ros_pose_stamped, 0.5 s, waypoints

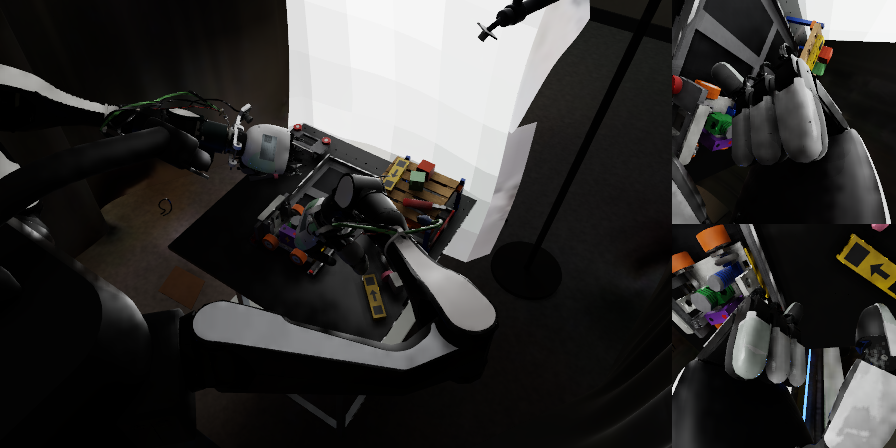R 346 -135 79, -21 -40 -89, -7 -90 42, 60, tips 35 112 72, 37 29 79, 23 74 6, 39 72 -7, 54 70 -19. L 465 116 99, 4 -7 -100, 41 -91 8, 32, tips 35 -103 74, 36 -45 77, 19 -74 13, 34 -73 -1, 49 -73 -14. Camera -164 -429 899, 55 34 -77, 53 -85 0
right_pose: {position: {x: 0.3455, y: -0.1346, z: 0.0792}, orientation: {x: 0.971, y: -0.056, z: -0.096, w: 0.212}}
right_gripper: {position: 0.0595}
right_thumb: {thumb_x: 0.0347, thumb_y: 0.1121, thumb_z: 0.0721}
right_index: {index_x: 0.0366, index_y: 0.0288, index_z: 0.0786}
right_middle: {middle_x: 0.0231, middle_y: 0.0743, middle_z: 0.0058}
right_ring: {ring_x: 0.0387, ring_y: 0.0724, ring_z: -0.0069}
right_little: {little_x: 0.0542, little_y: 0.0705, little_z: -0.0194}
left_pose: {position: {x: 0.4651, y: 0.1160, z: 0.0988}, orientation: {x: 0.977, y: 0.211, z: 0.013, w: 0.037}}
left_gripper: {position: 0.0316}
left_thumb: {thumb_x: 0.0354, thumb_y: -0.1027, thumb_z: 0.0744}
left_index: {index_x: 0.0357, index_y: -0.0452, index_z: 0.0770}
left_middle: {middle_x: 0.0193, middle_y: -0.0736, middle_z: 0.0134}
left_ring: {ring_x: 0.0340, ring_y: -0.0732, ring_z: -0.0006}
left_little: {little_x: 0.0486, little_y: -0.0729, little_z: -0.0143}

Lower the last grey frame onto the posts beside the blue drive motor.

right_pose: {position: {x: 0.3455, y: -0.1347, z: 0.0792}, orientation: {x: 0.971, y: -0.055, z: -0.095, w: 0.212}}
right_gripper: {position: 0.0568}
right_thumb: {thumb_x: 0.0347, thumb_y: 0.1125, thumb_z: 0.0721}
right_index: {index_x: 0.0366, index_y: 0.0284, index_z: 0.0787}
left_pose: {position: {x: 0.5489, y: 0.1522, z: 0.0743}, orientation: {x: 0.878, y: 0.455, z: -0.111, w: 0.100}}
left_gripper: {position: 0.0464}
left_thumb: {thumb_x: 0.0350, thumb_y: -0.1063, thumb_z: 0.0751}
left_index: {index_x: 0.0357, index_y: -0.0416, index_z: 0.0780}
left_little: {little_x: 0.0485, little_y: -0.0729, little_z: -0.0144}
